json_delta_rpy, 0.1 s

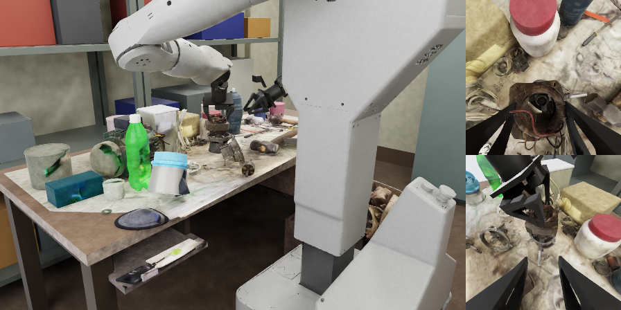R 467 -152 153, 41 77 -49, 88 -47 0, 44. L 525 -42 135, 37 -29 -88, -64 -77 -1, 67. Camera -489 942 463, 65 -69 -32, -73 -69 0

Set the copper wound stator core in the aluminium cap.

{"right": {"grip": 0.50}, "left": {"rotation": {"roll": 0.0, "pitch": -0.1, "yaw": 0.1}, "grip": 0.28}}
